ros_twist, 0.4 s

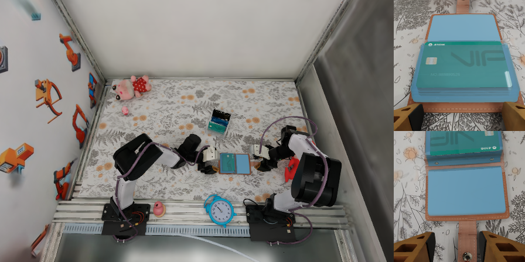R 216 -268 51, -2 55 -83, 100 -6 -7, 38. L 231 -90 12, -1 -87 -50, -100 1 1, 66. Camera -118 -12 946, 48 2 -87, 2 -100 -1

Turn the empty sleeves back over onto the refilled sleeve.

right_twist: {linear: {x: -0.002, y: -0.015, z: -0.030}, angular: {x: 0.17, y: 0.00, z: 0.00}}
right_gripper: {position: 0.042}
left_twist: {linear: {x: 0.000, y: 0.000, z: 0.000}, angular: {x: 0.00, y: 0.00, z: 0.00}}
left_gripper: {position: 0.066}
